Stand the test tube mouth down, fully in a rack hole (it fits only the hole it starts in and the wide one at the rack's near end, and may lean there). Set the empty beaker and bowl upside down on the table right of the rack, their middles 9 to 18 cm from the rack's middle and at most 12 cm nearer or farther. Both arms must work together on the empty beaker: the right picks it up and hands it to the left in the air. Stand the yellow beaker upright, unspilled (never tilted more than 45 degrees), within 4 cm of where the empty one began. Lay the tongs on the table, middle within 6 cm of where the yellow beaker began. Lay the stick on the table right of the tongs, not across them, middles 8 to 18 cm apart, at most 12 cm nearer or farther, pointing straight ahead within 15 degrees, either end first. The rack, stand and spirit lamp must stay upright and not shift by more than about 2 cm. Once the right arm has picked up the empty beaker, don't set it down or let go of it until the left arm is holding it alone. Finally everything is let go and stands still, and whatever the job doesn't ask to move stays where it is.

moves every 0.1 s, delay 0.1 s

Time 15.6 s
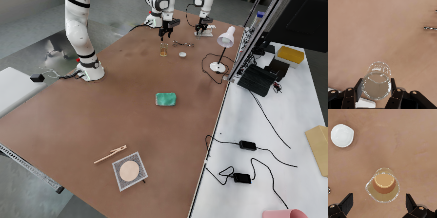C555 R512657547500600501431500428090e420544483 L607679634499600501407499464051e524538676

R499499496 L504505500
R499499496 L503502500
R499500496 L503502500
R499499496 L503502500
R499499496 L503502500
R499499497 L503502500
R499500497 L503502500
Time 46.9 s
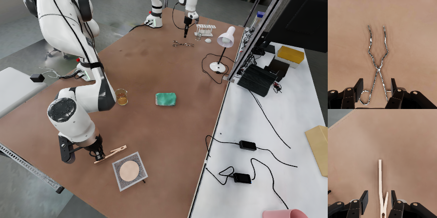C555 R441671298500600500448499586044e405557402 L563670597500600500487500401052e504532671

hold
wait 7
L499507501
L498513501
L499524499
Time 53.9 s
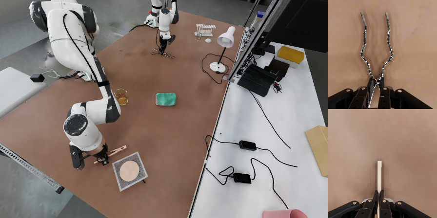C555 R441691297500600501447499585007e408567397 L509692546500600500457500410016e496553639

R500488500 L499500499500500500527
R500476501 L499500500500500500526
R500469502 L499500500500500500516
R499467502 L500488501500500500506
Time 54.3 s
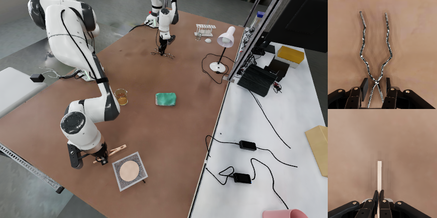C555 R442685297500600500447500585007e407564398 L508692545500600500457500410039e496553639

R499469502 L500477501
R499476502 L500469502
R499481502 L499470503
R499492502 L499485503
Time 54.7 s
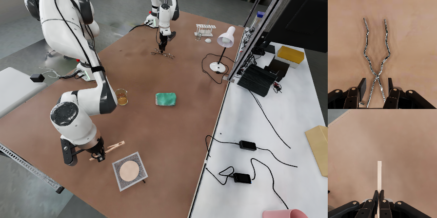C555 R442674297500600501447500585007e406559401 L509683545500600499457500410042e495550642

R500497501 L499496503
L499502502
hold
hold
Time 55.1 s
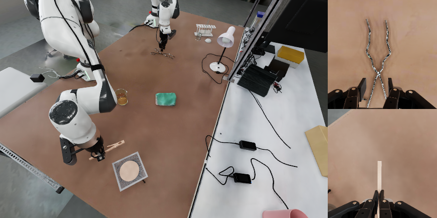C555 R442673297500600501447499585007e406559402 L509681545500600500457500410042e495548643

hold
hold
hold
hold
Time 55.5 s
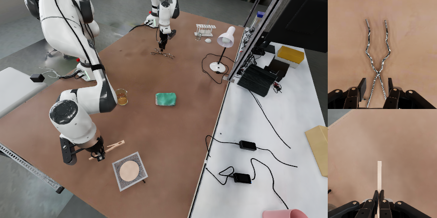C555 R442673297500600501447499585007e406558402 L508681545500600500457500410042e495548644

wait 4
R505498509500497500495 L508496507501498498500
R511497518500494500494 L516491514501495496500
R522494533499489499495 L528483524502491493500
R526493541499486499495 L534479530502489491500
R529492550500483500495 L541476536503488489507
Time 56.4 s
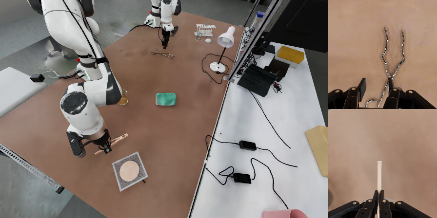C555 R448671307500600501437499578007e406553407 L516676552506600503466504406042e495544649

R531492553500481500495 L544475538502487488507
R531495555500481499495 L545474539502486488508
R528497556499482499495 L544474539503486488500
R525498556499481500495 L544474539503486488505
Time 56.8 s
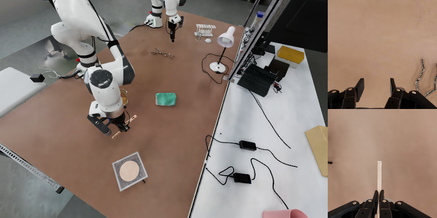C555 R460668330500600501418499558007e405544419 L535665569521597509487512402051e494536659

R526499557499481500495 L545475538503487487500
R525500558500481500495 L545479539503486487500
R524501558500481499495 L546483540503486487500
R525500557500481499494 L547489540502486488500
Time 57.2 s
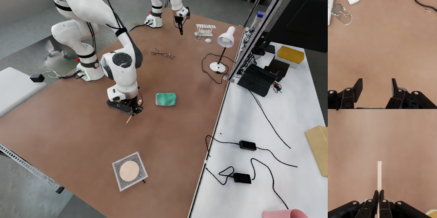C555 R471667355499600501405499532007e404538430 L553655586534592520511518402055e495532668

R526500557500481499495 L548493542502485487500
R525500558500481500495 L549495542503485487500
R524500558499481500495 L548496540503485487500
R522499558499482499495 L549496539503485487500
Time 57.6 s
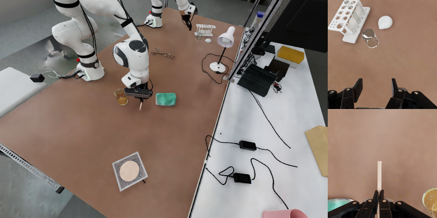C555 R481667380499600501400499503007e402534438 L573652604544584533536518408055e498531671

R520500559500482499495 L551497540503486487500
R516500560500481500495 L550497540503486487500
R516500561500481500495 L549497540503485487500
R514499562500482499494 L550496540503485487500
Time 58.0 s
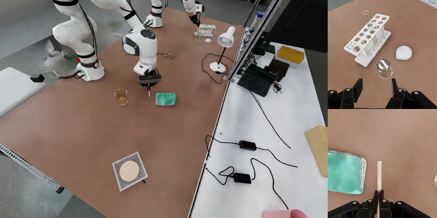C555 R489667406499600500403499475007e401532446 L593650623549573548559513420055e502533669

R513499561500482499495 L550496538503485487500
R513500561500482499494 L545497535503486488500
R514500563501481500495 L541497532503488489500
R514500561501481500495 L531498523502492492500
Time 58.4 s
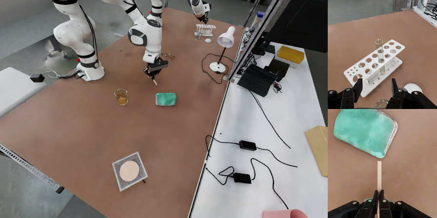C555 R494667433500600500414499449007e400531452 L612649640548562562577505436055e508537664

R514499560500482500495 L524497517502494494500
R513501562500483500495 L512498507501497497500
R512504563500484500495 L504499501
R510507561501486500495 L499500497
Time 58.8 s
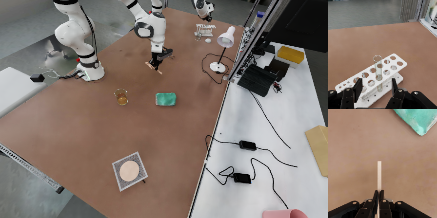C555 R498667460500600500431499427007e402531457 L620648647547558567582501442055e511540660

R509508561500487500495
R507510562500489500495
R507510563500490499495
R507514561501491500495
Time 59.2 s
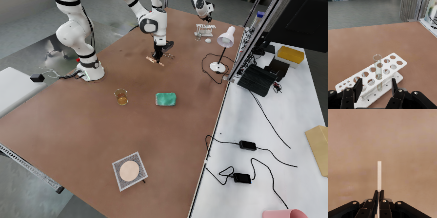C555 R500671486499600500447499415007e408534461 L620648646547557567581501442055e511540660

R508516559500492500495
R510522550500494500495
R510526542500496500495
R509529525
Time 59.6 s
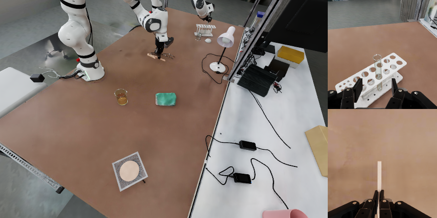C555 R501679510499600500456499410007e418539465 L620648646547557567581501442055e511540660

R509528516
R506521507
R503515503
R502508500
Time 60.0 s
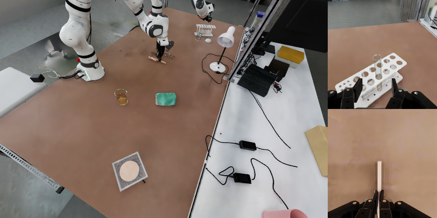C555 R503689516499600500457499410007e427546467 L620648646547557567581501442055e511540660

R502505500
R502503501
R502502501
R502502501
R502502501
R502502501
R501502501
R501502501
R501502501
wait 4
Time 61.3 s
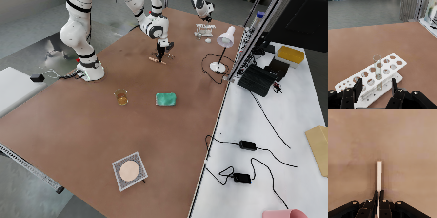C555 R503691515499600500457500410007e428547467 L620648646547557567581501442055e511540660

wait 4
R500501500500500500527 L503503505
R500501500500500500527 L505507509
R500501500500500500525 L509512515500500500492
R501499501500500499516 L512515518500500500492
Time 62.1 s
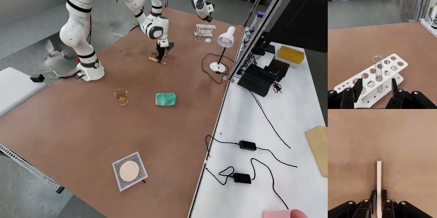C555 R503691515499600500457500410021e428547468 L621650649547557567581501442054e512540660

R500490500500500499507 L514517520500500500492
R499481498 L514517520
R498466489 L512514516
R497458483 L510512512
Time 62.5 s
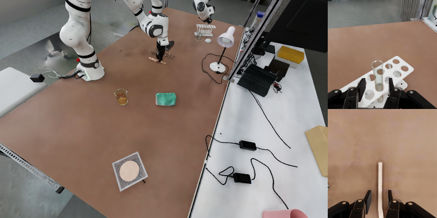C555 R504686515501600500457500410033e425545467 L626657657547557567581501442044e515542660

R498453470500500501521 L507508507
R497453463500500501521 L505505505
R496453456501500501535 L503501502500500500460
R496454454501500501526 L502500500500500500460
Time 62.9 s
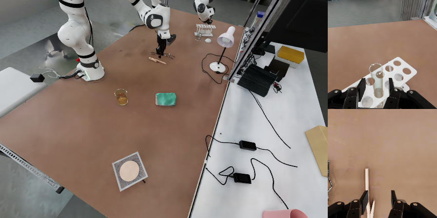C555 R505668502500600499457499410048e412536464 L629659660547557567581501442043e517543659

R496458456501499501533 L501501499500500500460
R497462461501499501525 L501501500500500500470
R496472472501500501519 L501501500500500500480
R497479479500500500510 L501501500500500500481
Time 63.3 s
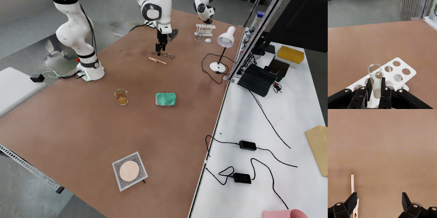C555 R505651484500600500457500410083e400531462 L629659660547557567581501442019e517543659

R498491492 L501501500500500500481
R498497498 L501501500500500500481
R497500501
R498499501
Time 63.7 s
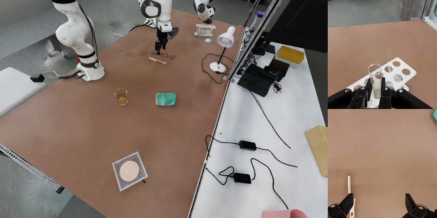C555 R505647480500600499457500410089e397530462 L629659661547557567581501442019e518543659

R499499501
hold
hold
hold
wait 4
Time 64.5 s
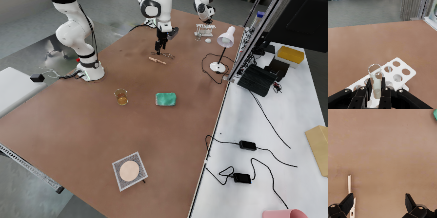C555 R504647480500600500457500410089e397530462 L629659660547557567581501442019e517543659

L499494500
L499487500
L499474500
L499465501
L498460501
L498459501
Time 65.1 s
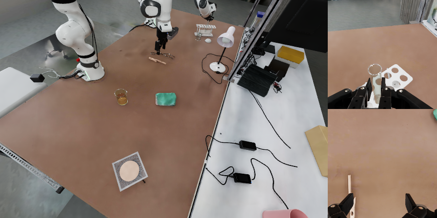C555 R504647480500600500457500410089e397530462 L630650660547558566581500442019e515539664

L498461502
L498464502
L498473502
L498479501
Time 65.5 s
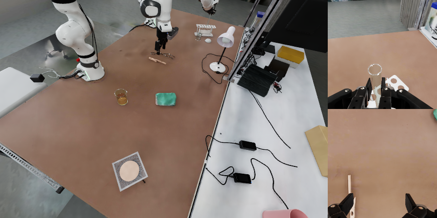C555 R504647480500600500457500410089e397530462 L629635660548558566581500442019e512535670

L498489501
L498495501
L498498501
L499498501
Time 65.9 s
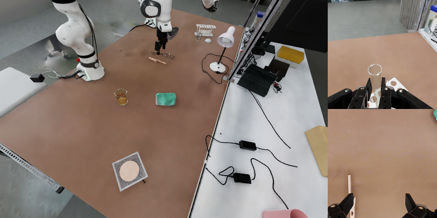C555 R504647480500600500457500410089e397530462 L629632660548558567581500442019e510534672

L499498501
L500498501
L500498501
L499498501
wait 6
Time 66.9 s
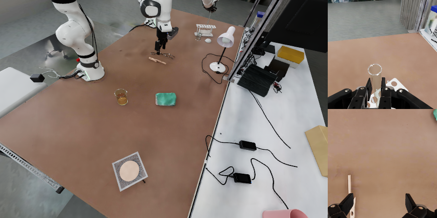C555 R504647480500600500457500410089e397530462 L629632660547557567581501442019e510533672

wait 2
L497500494502504504490
L493501488505509509490
L487503478509515515490
L483504474512519519490
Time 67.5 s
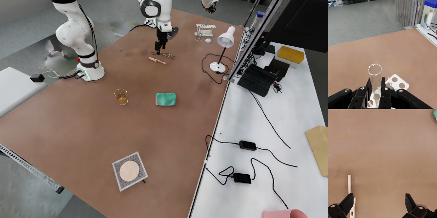C555 R504647480500600500457500410089e397530462 L627632657549558565574512434019e509533672

L480504468513522522490
L478503466515524525490
L478504466515524526490
L479504465515524526490
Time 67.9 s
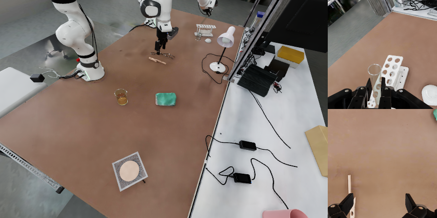C555 R504647480500600500457500410089e397530462 L619633643550562560537548420019e507533671

L480506465516525526490
L480507465516525525490
L480512465515526524490
L481516466515526523490
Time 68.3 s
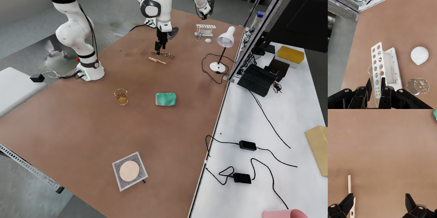C555 R504647480500600500457500410089e397530462 L610636628548567556484570431019e507534668

L482522468515527522490
L483527467514529522490
L483529466514529522490
L484527468514529522490
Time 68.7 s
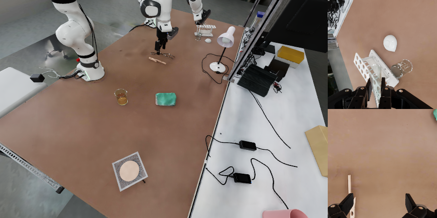C555 R504647480500600500457500410089e397530462 L603645614548571551436569465019e507537662

L484528467514529522490
L483529467513529521490
L483529468514529521490
L482528467514529522490
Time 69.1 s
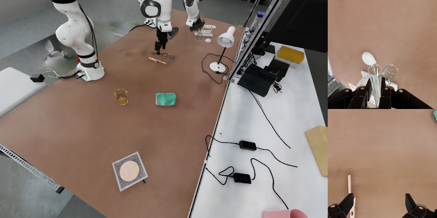C555 R504647480500600500457500410089e397530462 L595656601546576546412546513019e509542656

L483532468514527521490
L484536470513526519490
L486542477510522516490
L487544480508518513490
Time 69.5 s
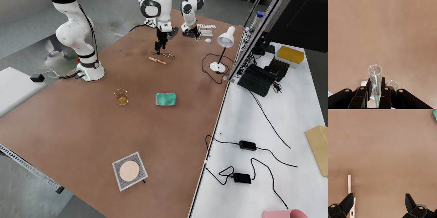C555 R504647480500600500457500410089e397530462 L588670588542580543418513556019e513549649

L493540488505512509490
L495538491502507505490
L499527495500503502490
L501518498
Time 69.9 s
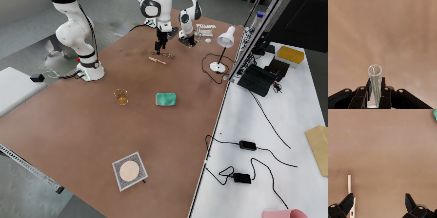C555 R504647480500600500457500410089e397530462 L585687584540581542427500569019e517557643

L502509498
L500506498
L500504499
L500502499
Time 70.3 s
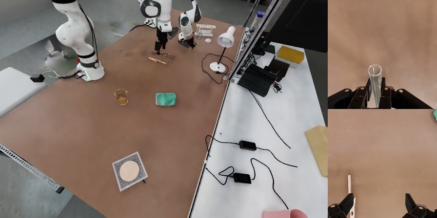C555 R504647480500600500457500410089e397530462 L585690584540582542428500569019e518560641

L500502499
L500502499
L500502499
hold
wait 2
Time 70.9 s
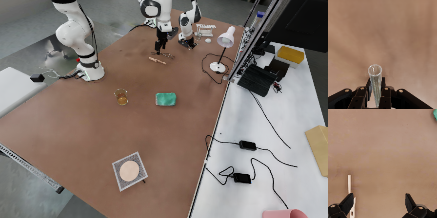C555 R504647480500600500457500410089e397530462 L585690584540582542427500569019e518560641

hold
L500500500500500500529
L500500500500500500529
L500500500500500500529
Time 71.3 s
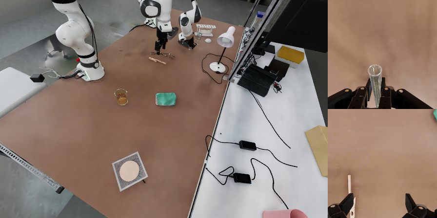C555 R504647480500600500457500410089e397530462 L585691583540582542427500569024e518560641

L500500500500500500519
L501496501497500503510
L502491502494500506500
L505486506489500512500
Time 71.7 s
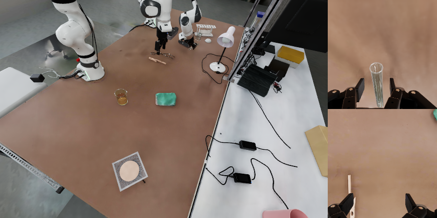C555 R504647480500600500457500410089e397530462 L585690583538584540427500569048e519558643

L505484509486500515500
L506488511483500517500
L507491512482500518500
L507496512481501519500
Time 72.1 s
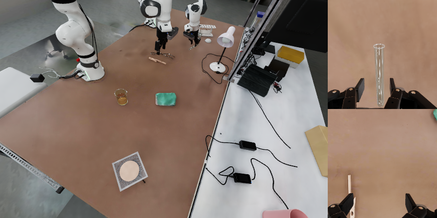C555 R504647480500600500457500410089e397530462 L589684586519596520427500568048e525550656

L509497513482501519500
L509499512482500519500
L509498510481500519500
L509498510480501519500
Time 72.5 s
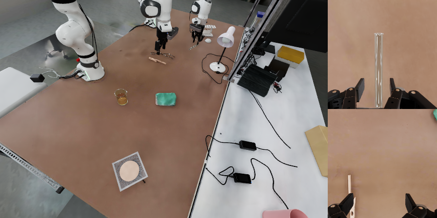C555 R504647480500600500457500410089e397530462 L593683592493600493427500568048e534547671

L510499511480501519500
L509498509483501518500
L509497506484500516500
L506497503488500512500
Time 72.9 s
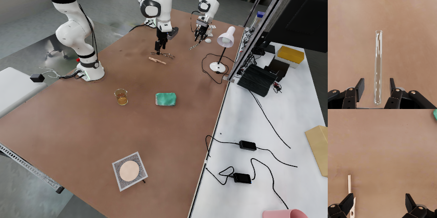C555 R504647480500600500457500410089e397530462 L598682597469589468427499569048e545552684

L504498503491500508500
L500499500496501504500
L499499498
L498500498
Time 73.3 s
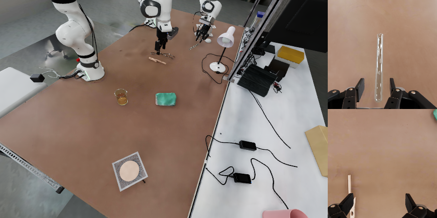C555 R504647480500600500457500410089e397530462 L600682599461582459427500569048e550557690

hold
hold
hold
L497503498
L494506496
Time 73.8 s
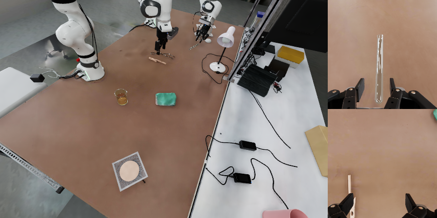C555 R504647480500600500457500410089e397530462 L599682598460582459428500569048e550557689

L492511492
L492513491
L493514491
L494514493
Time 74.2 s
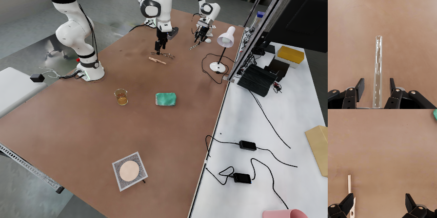C555 R504647480500600500457500410089e397530462 L596686595460582459428500569048e551558688

L497512496
L498510498
L500505500
L501503500
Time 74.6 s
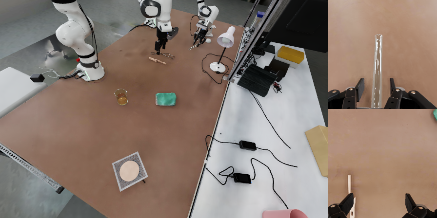C555 R504647480500600500457500410089e397530462 L595690594460582459428499569048e552561687

L501502500500500500460
L500502500500500500460
L500501500500500500460
L500500500500500499466
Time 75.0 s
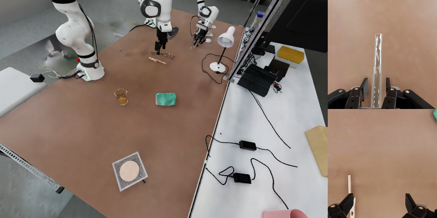C555 R504647480500600500457500410089e397530462 L595691594460582459427499569030e553561687

L501500500500500499476
L500500500500500500483
L500501500500500500483
L500501500500500500483
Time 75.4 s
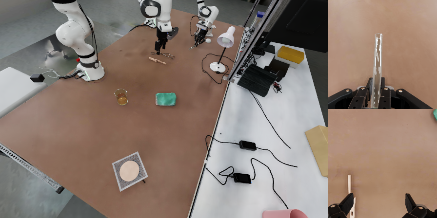C555 R504647480500600500457500410089e397530462 L595691594460582458427500569018e552560687

L500494500
L500488500
L499476500
L498470500
L498475501
L498482501
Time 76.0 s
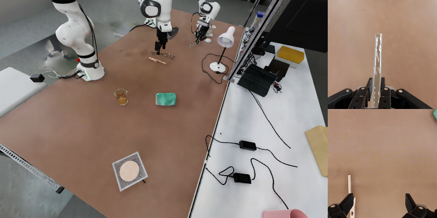C555 R504647480500600500457500410089e397530462 L595681594461582459427500569018e549556688

L499493501
L499497500
hold
hold
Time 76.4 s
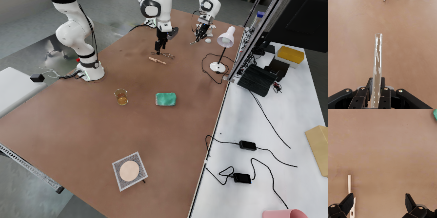C555 R504647480500600500457500410089e397530462 L595678594460582459427500569018e547553688

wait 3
L501493507504498498490
L503487513508496496490
L505475524515494493490
L505470529518493492490
L506464536522492490490
